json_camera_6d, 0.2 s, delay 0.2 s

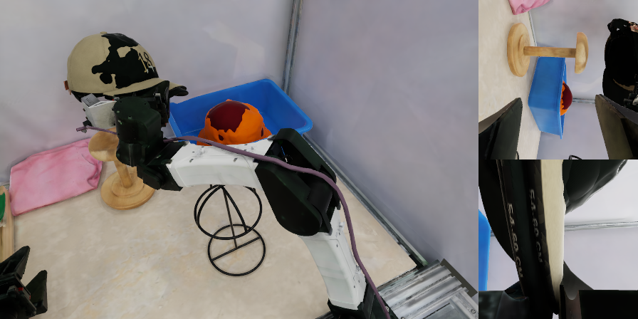R -169 -156 702, -8 -77 64, 2 -64 -77, 9. L -403 206 613, -34 -54 77, -6 -80 -59, 69. Camera 736, -1 -71 -70
{"right": {"position": [-0.169, -0.156, 0.702], "rotation": [-0.997, 0.042, -0.067, 0.024, -0.643, -0.766], "gripper": 0.009}, "left": {"position": [-0.403, 0.206, 0.613], "rotation": [-0.939, 0.247, -0.239, -0.061, -0.804, -0.591], "gripper": 0.069}}

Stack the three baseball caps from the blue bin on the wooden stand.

{"right": {"position": [-0.193, -0.121, 0.700], "rotation": [-0.998, -0.040, -0.050, 0.065, -0.616, -0.785], "gripper": 0.000}, "left": {"position": [-0.403, 0.206, 0.613], "rotation": [-0.939, 0.248, -0.238, -0.062, -0.803, -0.593], "gripper": 0.070}}
